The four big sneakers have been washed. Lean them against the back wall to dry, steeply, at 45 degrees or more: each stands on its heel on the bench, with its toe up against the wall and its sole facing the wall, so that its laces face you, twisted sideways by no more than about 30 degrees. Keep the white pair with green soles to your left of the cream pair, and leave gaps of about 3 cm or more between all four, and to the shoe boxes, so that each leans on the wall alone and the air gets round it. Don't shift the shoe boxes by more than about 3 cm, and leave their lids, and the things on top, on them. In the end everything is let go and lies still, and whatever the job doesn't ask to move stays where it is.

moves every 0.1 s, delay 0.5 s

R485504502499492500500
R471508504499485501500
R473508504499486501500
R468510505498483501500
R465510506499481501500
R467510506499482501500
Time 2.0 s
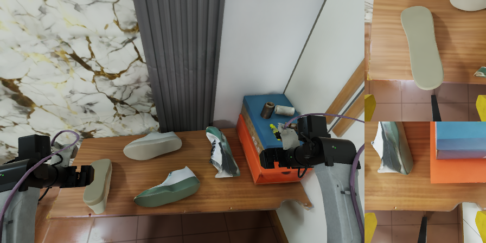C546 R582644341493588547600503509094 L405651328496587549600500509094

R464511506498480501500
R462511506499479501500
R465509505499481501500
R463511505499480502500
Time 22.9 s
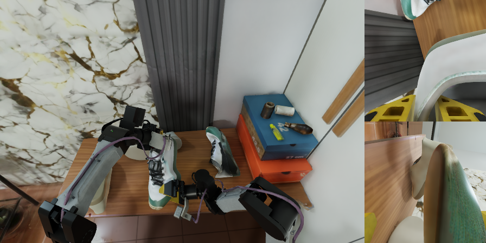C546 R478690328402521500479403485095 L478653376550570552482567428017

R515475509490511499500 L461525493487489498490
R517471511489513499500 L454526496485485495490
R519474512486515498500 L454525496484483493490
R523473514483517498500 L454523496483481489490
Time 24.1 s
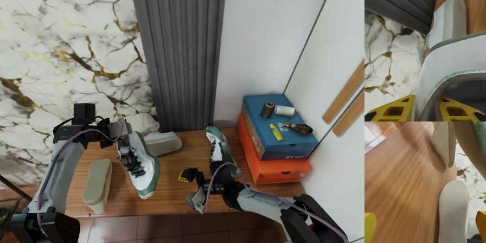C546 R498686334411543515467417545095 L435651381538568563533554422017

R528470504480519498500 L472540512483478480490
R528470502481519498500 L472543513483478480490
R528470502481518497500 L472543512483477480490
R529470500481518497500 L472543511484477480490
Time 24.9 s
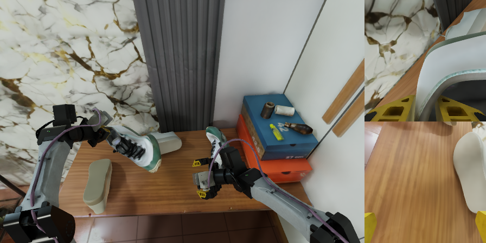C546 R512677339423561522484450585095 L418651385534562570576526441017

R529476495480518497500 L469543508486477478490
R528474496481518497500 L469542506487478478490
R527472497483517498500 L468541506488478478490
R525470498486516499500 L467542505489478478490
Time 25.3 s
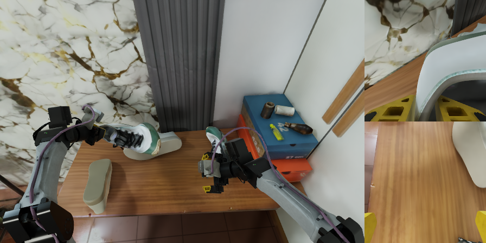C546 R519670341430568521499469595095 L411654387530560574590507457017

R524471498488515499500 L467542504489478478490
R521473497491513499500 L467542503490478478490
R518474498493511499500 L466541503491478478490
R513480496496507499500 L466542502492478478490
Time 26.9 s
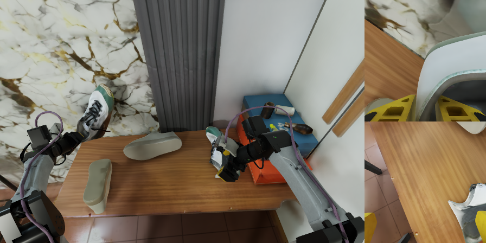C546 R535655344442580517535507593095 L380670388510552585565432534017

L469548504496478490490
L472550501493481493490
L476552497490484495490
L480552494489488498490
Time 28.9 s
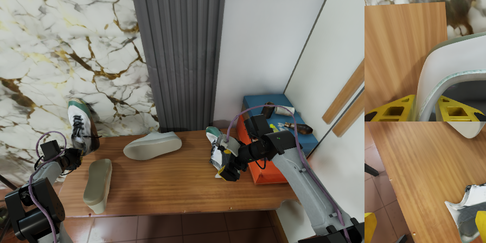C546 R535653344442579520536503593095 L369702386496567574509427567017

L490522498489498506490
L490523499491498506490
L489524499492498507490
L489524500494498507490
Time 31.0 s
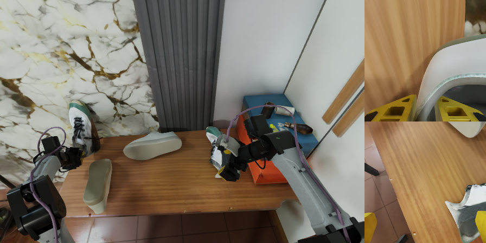C546 R535653344442579519536504593095 L371704384500577564506436577016

L490503485501497511490
L488505484502495514490
L488505485502495516490
L486504492503495517490
L487504496504496517490
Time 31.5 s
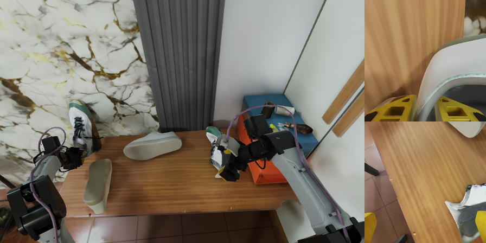C546 R535653344442579519536504593095 L372704384502577564505436576016

L488507497503497515490
L488510497502497514490
L490507497501498511490
L492508497500498509490
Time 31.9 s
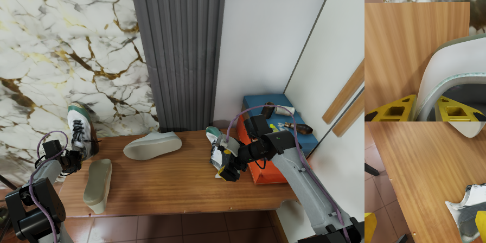C546 R535653344442579519536504593095 L369706380491576564507436577016

L494511496499499507490
L495515495499499505490
L496517493498500504490
L497520493497500503490
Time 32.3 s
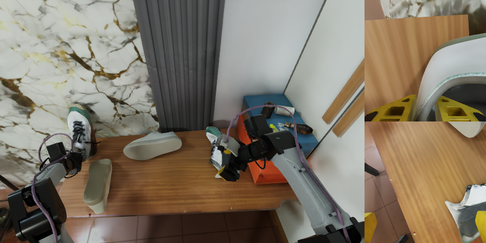C546 R535653344442579519536504593095 L366708380481574565512436576016

L497522493496500503490
L497523493496500503490
L497524493495500503490
L498524492495500502490
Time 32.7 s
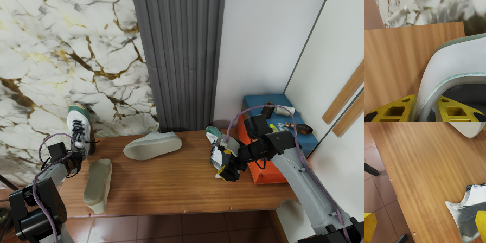C546 R535653344442579519536504593095 L365707381476571566514435575016

L499525492495500502490
L499525492495500501490
L499525492495500501490
L499523493495500501490
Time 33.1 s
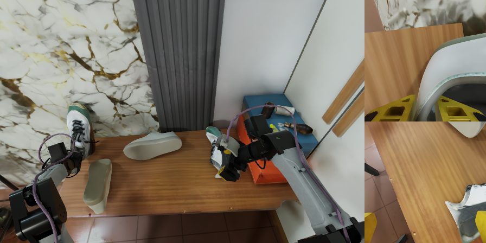C546 R535653344442579519536504593095 L364707381475571566515435575016

L499517494496500501490
L500515494496500500490
L501515494496500499490
L502514493496499498490
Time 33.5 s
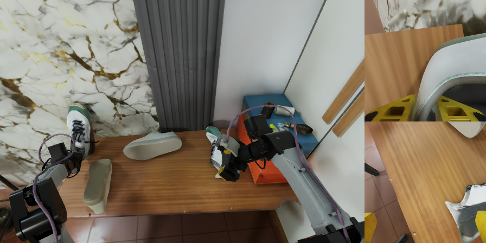C546 R535653344442579519536504593095 L364708381474571566515436575016

L502514493496499498490
L502514493495499498490
L502513493495499498490
L502513493495499498490
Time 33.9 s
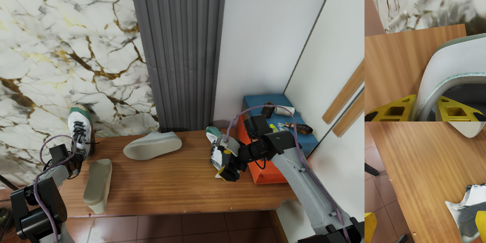C546 R535653344442579519536504593095 L364709381474570567517436574016

L502513493495499498490
L502513493495499498490
L502513493495499498490
L502512493495499498490
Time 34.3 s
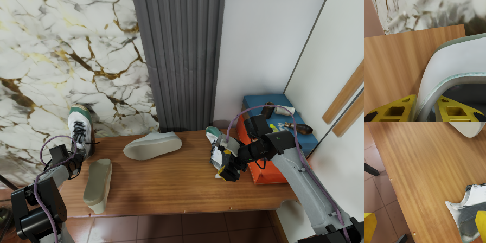C546 R535653344442579519536504593095 L363709382473569567518435574016

L502512493495499498490
L502512493495499498490
L502512493495499498490
L502512493495499498490
L502512493495499498490
L507515489494499494490
L511517485493500491490
L511520486493500491490
L511524486492500492490
L511525486491500493490
L510526486491501493490
L511524488488501493490
L511521491486501493490
L510519494484501493490
L511518495483502494490
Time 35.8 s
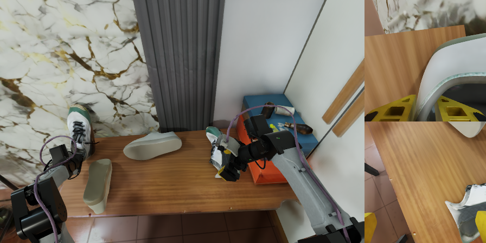C546 R535653344442579519536504593095 L363709381473569567516435574016

L512517496484502495490
L512515497486502496490
L512517495489502496490
L512517495491502497490
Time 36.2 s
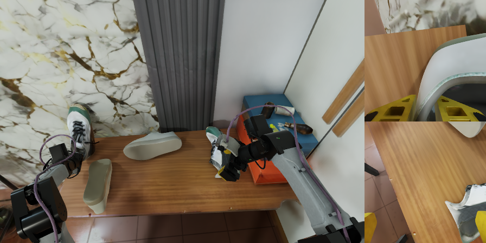C546 R535653344442579519536504593095 L363709382474571565515436576016

L512516495492502498490
L512516495492502498490
L512516495492502498490
L512516495492502498490
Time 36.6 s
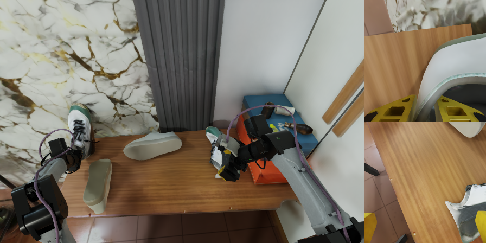C546 R535653344442579519536504593095 L363708382476577559513442580016

L512516495493502498490
L512517495493502497490
L512516495493502498490
L512516495493502498490
L512516495493502497490
L512516496493502498490
L512516495493502498490
L500500500500500500490
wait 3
L501501500500500500535
L501501500500500500535
L501500500500500500527
L501489503
L500483504504501501500
L500483504504501501500
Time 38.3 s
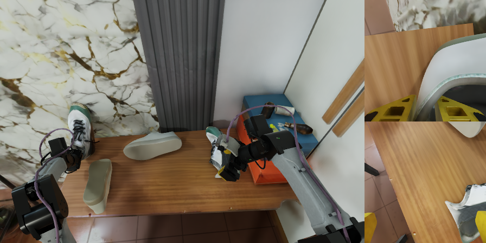C546 R535653344442579519536504593095 L363708382476578558513443581020

L500483504504501501500
L500484504503501501500
L500484504503501501500
L500485504503501501500
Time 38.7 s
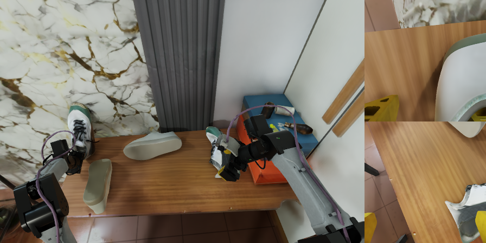C546 R535653344442579519536504593095 L364713381477580556512446583050

L499487503
L499492503
L500498501
L500502499
L500503498
L500503499
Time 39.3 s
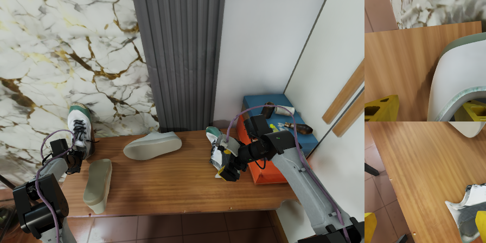C546 R535653344442579519536504593095 L363710381476579557512444582050

L500503499
L499502500
L500502500
L500502500
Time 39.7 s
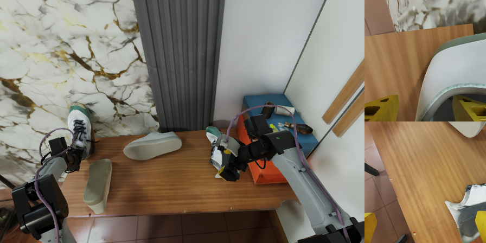C546 R535653344442579519536504593095 L363708382476578558513443581050

L499502500
L499502500
L501497496
L502492492
L504484485
L506476479
L511469474500503501500
L514467472498505501500
L518474480496512502500
L520482487495517502500
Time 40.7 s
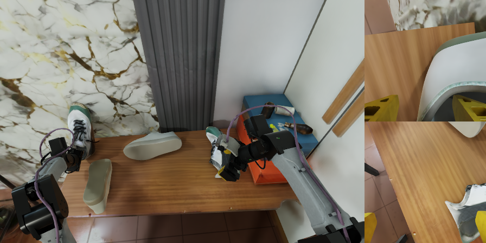C546 R535653344442579519536504593095 L364708382476578558513444582050

L522490496494522503500
L522491503494525505500
L522489507496527506540
L525493510496529506540
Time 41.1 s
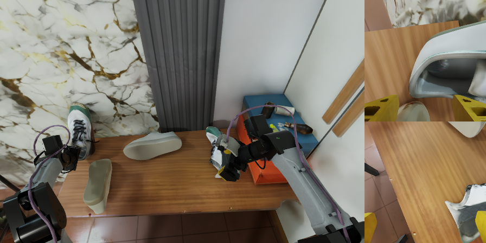C546 R535653344442579519536504593095 L367695377477576561517442580050

L527502509495529505526
L527509508494529505505
L527513507494529505500
L526512508494530505500
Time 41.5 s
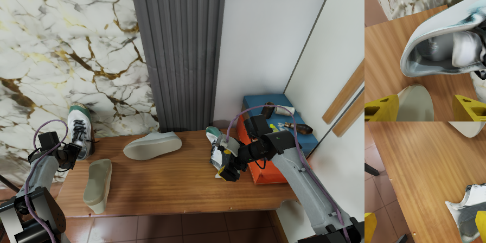C546 R535653344442579519536504593095 L371688376485577562535446576059

L526510509496530506500
L527509508497530506500
L528512506497530505500
L528512506498530505500
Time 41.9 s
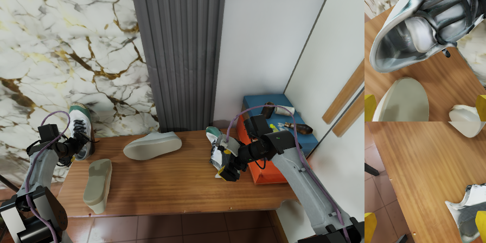C546 R535653344442579519536504593095 L378683381496577564558450564093

L528513507499530505500
L529514506499530505500
L529515506500529504500
L529515506500529504500
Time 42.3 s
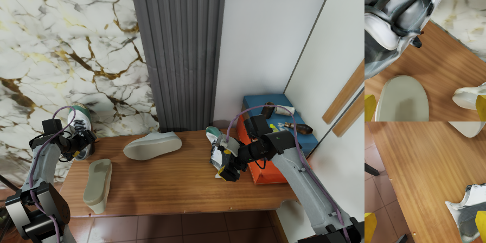C546 R535653344442579519536504593095 L385681384508577563578456545093

L529517505501529504500
L529517505501530504500
L530518504502530504500
L531518504503529503500
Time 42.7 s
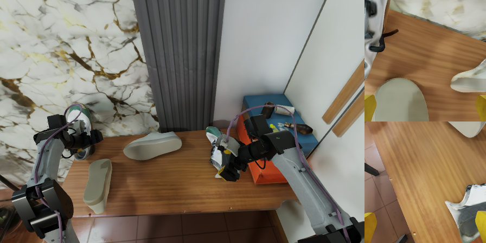C546 R535653344442579519536504593095 L392680388519577560590461520093

L531520502503529503500
L531520502503529503500
L531520503504529503500
L531521503505529502500
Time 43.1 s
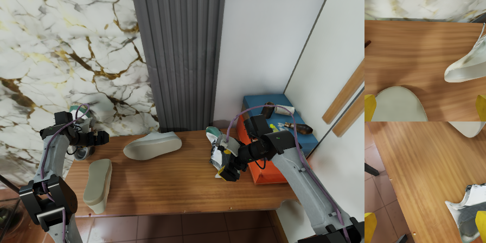C546 R535653344442579519536504593095 L400680391530577556594468493093

L532523501505529502500
L532523501505529502500
L532524500506529502500
L531523500506527501500
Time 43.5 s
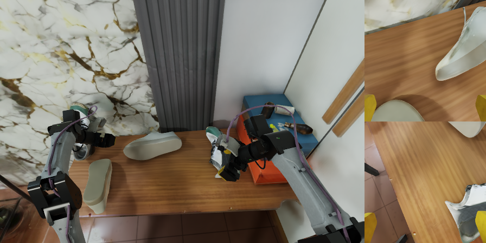C546 R535653344442579519536504593095 L409681393540576551591476466093

L524521498503521499500
L520519499502517499500
L517518499502515498500
L517519498501514498500
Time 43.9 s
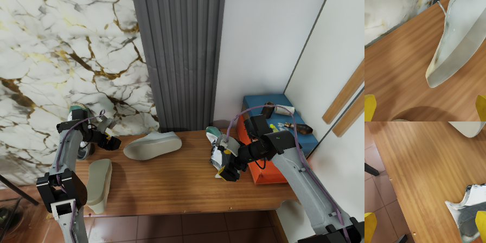C546 R535653344442579519536504593095 L417684394548575545579485441093

L517519497500512497500
L516519498499511497500
L516519497499510497500
L515519498499509497500
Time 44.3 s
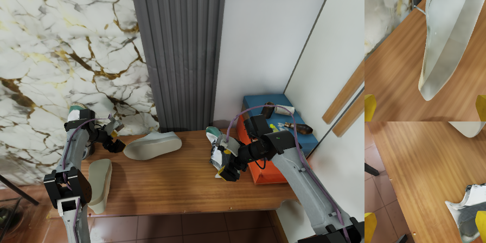C546 R535653344442579519536504593095 L424686395554574540566493425093

L515519497498509497500
L512519497497507497500
L509519497496505496500
L507517497495503496500
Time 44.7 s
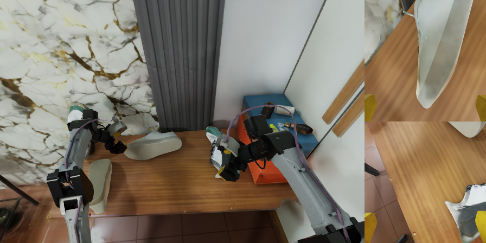C546 R535653344442579519536504593095 L427687395556574538558497419093

L507515497495502496500
L507515497495501495500
L507516497495501495500
L506515497495501496500
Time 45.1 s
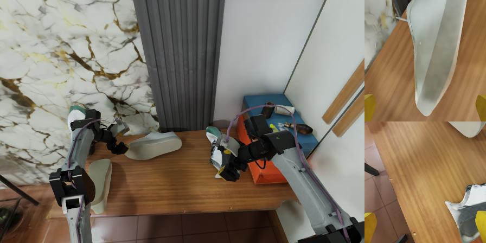C546 R535653344442579519536504593095 L429688396558573536551501414093

L504514497496500497500
L503509497497500498500
L501503498
L500496502
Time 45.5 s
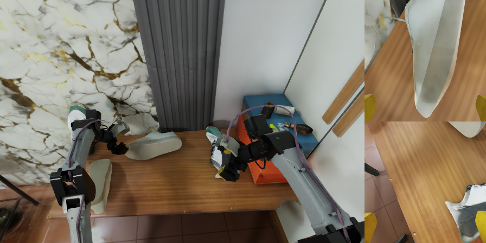C546 R535653344442579519536504593095 L430689396559573535550501413093

L500496502
L499496502
L499496502
L499497501
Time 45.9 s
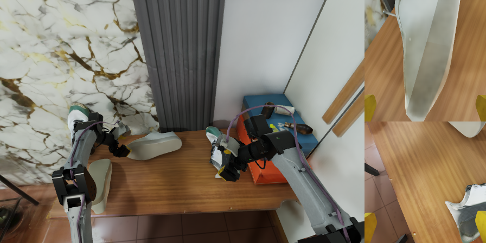C546 R535653344442579519536504593095 L432693394562572531549495413093

L499497501
L499497501
L499497500
L499497500
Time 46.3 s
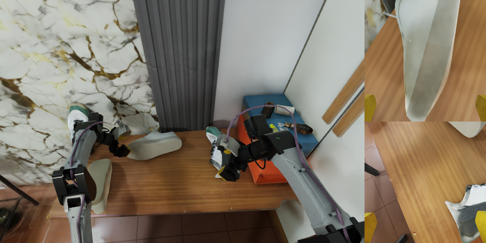C546 R535653344442579519536504593095 L432693394562572531549496413093

L510507506499500499500
L521516511497501498500
L521517511497501498500
L523526510496501498500
L518528507496500498500
L513523508
L511524508
L511525506
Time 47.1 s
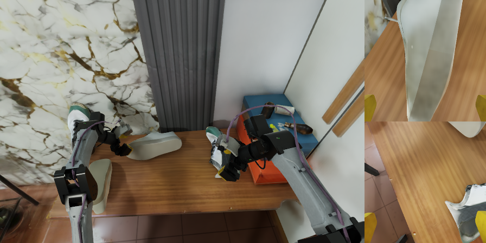C546 R535653344442579519536504593095 L435693397562571532549496413093

L509525504497500500500
L507525501496500500500
L505524500496500501500
L503524499495500501500
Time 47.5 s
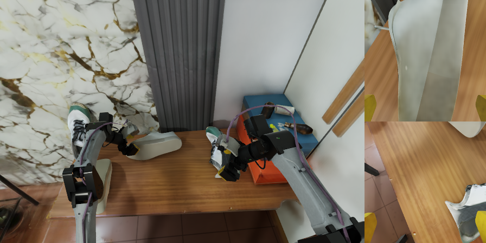C546 R535653344442579519536504593095 L440698399564571530548494413093

L503524499495500501500
L500519499496499501500
L497510499498499501500
L497506500499499501460
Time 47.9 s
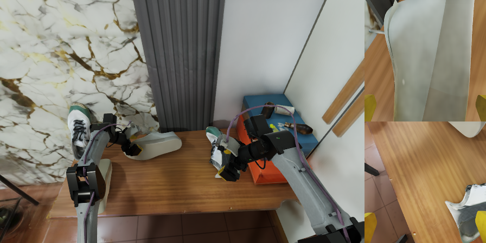C546 R535653344442579519536504593095 L443701401564570530548494412093

L497506499499500501460
L497506499499500501460
L497506499499500501460
L498506499499500501460
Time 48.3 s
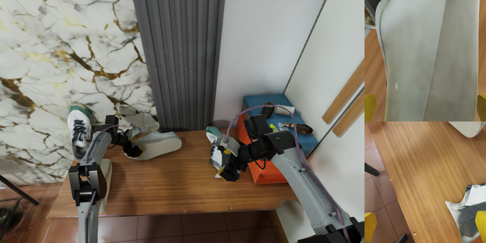C546 R535653344442579519536504593095 L444704401565571528548492413093

L498505499499500501460
L498505498
L498505499
L498505499
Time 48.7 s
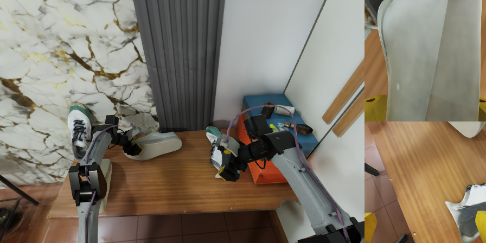C546 R535653344442579519536504593095 L444704401564571529548492413071

L499505498
L499505498
L499505498
L498505499
L499505499
L499505499
L499504499
L498504499
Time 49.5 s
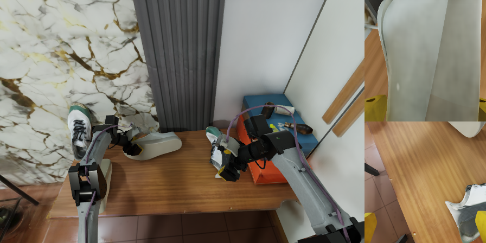C546 R535653344442579519536504593095 L444704401565571529548492413071

L498504499
L498504499
L499504499
R500500500500500500460 L501489499501500500490
R500500500500500500460 L502474498504501498490
R500500500500500500460 L502472499504501498490
R500500500500500500479 L503458497508503497490
R500500500500500500488 L506443493510505497490
L507432491513506497490
L511423489519509496490
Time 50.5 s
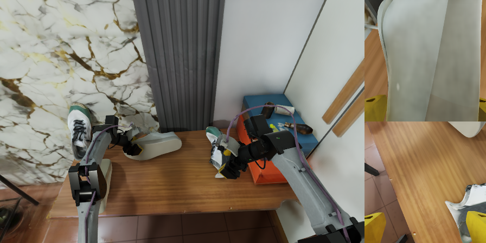C546 R535653344442579519536504593066 L444704401565571529548492413071

L511424492519508494490
L512427497518507492490
L512430506518505491490
L516424503523508491490
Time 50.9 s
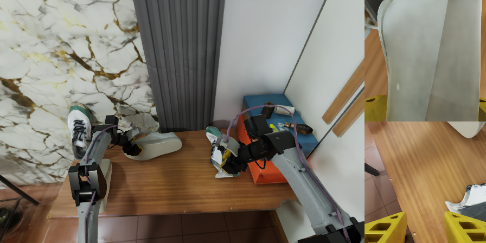C546 R535653344442579519536504593035 L444704400564571528546493412071

L516424504523508490490
L515424504522507490490
L515424508521505490490
L515428508519504489490
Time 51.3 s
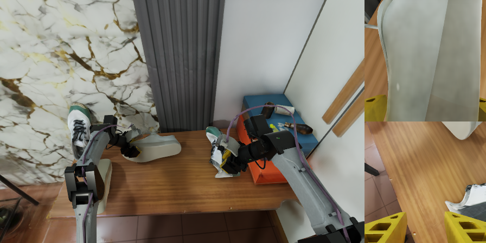C546 R535653344442579519536504593035 L444702396563573526542496409071

L515430507518504489490
L518423503524508489490
L518426502523508489490
L521428497526512489490
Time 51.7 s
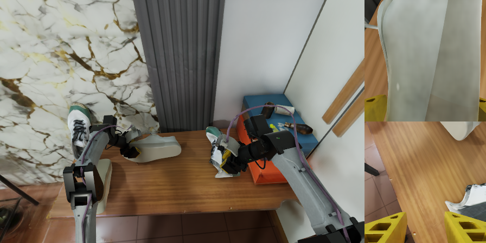C546 R535653344442579519536504593035 L444700395563573526539499408071

L523437494528515489490
L525446489529517490490
L525448487531518491490
L525443488534519492490
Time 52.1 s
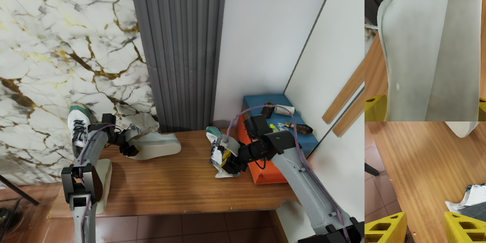C546 R535653344442579519536504593035 L444695396563572531538507408071

L524440488537519492490
L523439487538519491490
L523441485538519491490
L523444484538519492490
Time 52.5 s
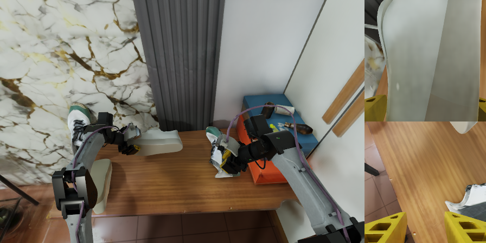C546 R535653344442579519536504593035 L447687394566565536529522407071

L523448483538519493490
L522450481538519493490
L521451479538519493490
L520452478539519494490
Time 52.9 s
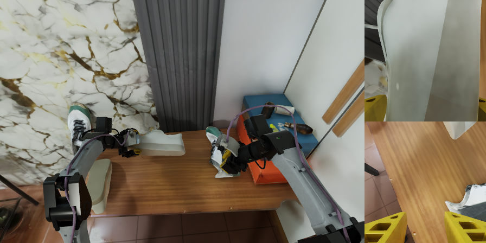C546 R535653344442579519536504593035 L451681389571557542516544412071

L520453476539518494490
L520454475540518495490
R494502503 L519457472540518495490
R488504507 L518459472540518496490
